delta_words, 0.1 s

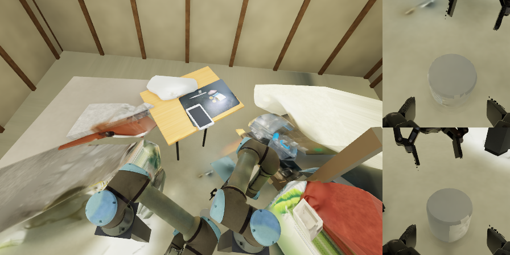R 222 1617 378, -54 65 -54, -71 0 70, 87. L 124 1613 246, 21 81 55, 93 0 -37, 87. Camera 1760, 2 83 56, 100 -3 0

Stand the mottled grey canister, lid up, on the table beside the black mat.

R left 5 down 10 near 7 cw 1 L right 0
